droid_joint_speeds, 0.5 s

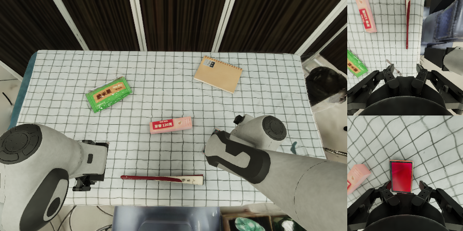R joints -7 14 10 -146 23 163 -36, 463 -227 45, 7 15 -99, -47 -86 -17, 85. L joints -11 -30 7 -162 5 132 36, 341 222 204, -1 0 -100, -100 -2 1, 68. Camera 278 -23 834, 37 1 -93, 4 -100 1

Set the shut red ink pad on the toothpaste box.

[-0.01, 0.08, 0.02, 0.02, 0.02, 0.06, -0.02, 0.00, 0.00, 0.00, 0.00, 0.00, 0.00, 0.00, 0.00, 0.20]
